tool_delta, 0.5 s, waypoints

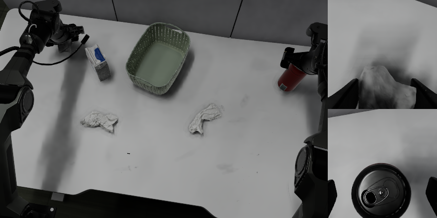R 392 800 442, 13 88 45, 96 1 -28, 93. L -321 896 586, -8 93 35, 98 1 21, 53. Camera 943, 0 93 36, 100 0 0

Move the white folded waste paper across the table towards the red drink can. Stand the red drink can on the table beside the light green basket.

R488499525500500500485 L500500500500500500494
